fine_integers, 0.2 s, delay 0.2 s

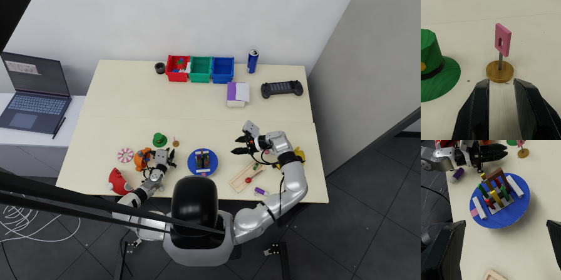R 320 -121 193, 9 86 -51, 88 -31 -36, 64. L 376 165 33, 93 -25 -26, -26 -97 1, 20. Camera -110 -47 1058, 47 3 -88, 2 -100 -2
32019,-12128,19252,-19106,-10841,-7334,6413,37585,16487,3288,23506,-3002,18079,1953

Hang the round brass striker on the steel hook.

32015,-12156,19225,-19133,-10835,-7332,6378,40893,15418,2007,23469,-3091,18226,1962
